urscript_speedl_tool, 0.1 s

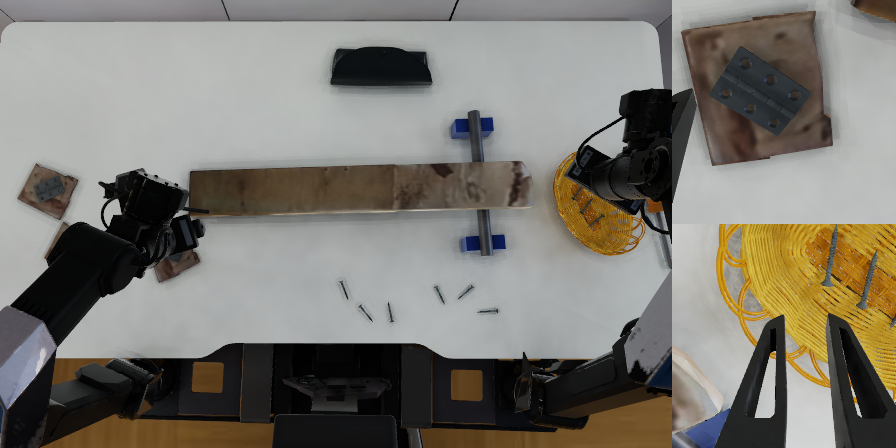R 384 744 171, 11 98 18, 85 0 -53, 19. L -264 780 94, -6 97 23, 96 -1 29, 96. Camera 840, 0 99 14, 100 0 0

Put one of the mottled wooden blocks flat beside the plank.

speedl(in_tool([0.017, 0.024, -0.003, -0.02, -0.07, 0.03]), a=5) # right
rq_move(206) # right
speedl(in_tool([0.001, -0.022, -0.002, 0.00, 0.02, -0.02]), a=5) # left
rq_move(1) # left
